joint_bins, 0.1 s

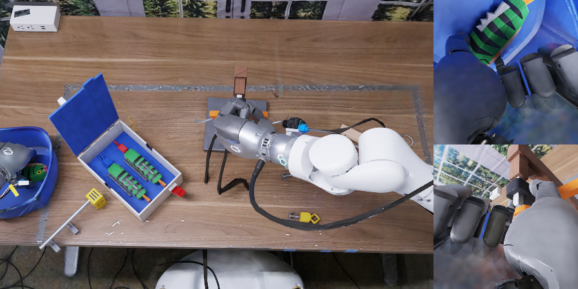R joints -6 -50 -37 -139 -82 57 25, 509 -1 352, 97 -2 -25, -3 -100 0, 25, tips -71 -144 225, -70 -179 228, -35 -148 128, -15 -150 123, 1 -156 118. L joints 68 64 -5 -79 47 -23 -10, 490 544 24, 2 19 -98, 99 13 5, 47, tips -61 142 222, -62 201 222, -27 155 120, -5 155 118, 13 161 109. Camera 53 51 1195, 40 -1 -92, -1 -100 0

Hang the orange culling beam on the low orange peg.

128 128 128 128 128 128 128 0 128 128 128 128 128 128 128 128 128 128 128 128 128 128 128 128 128 128 128 128 128 128 14 128 128 128 128 128 128 128 128 128 128 128 128 128 128 128
